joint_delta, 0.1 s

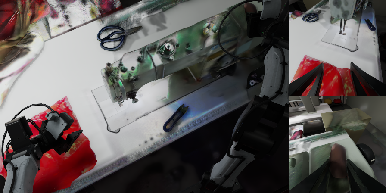R joints -48 109 94 -21 -27 -18, 414 -585 238, 81 -24 -53, -28 -96 -1, 37. L joints -2 102 56 -14 48 52, 373 86 91, 29 -76 -58, -93 -37 2, 60. Camera 35 -14 1053, 32 -15 -93, -43 -90 0

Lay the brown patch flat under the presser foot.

R499504547456497501495 L500500500500500500501
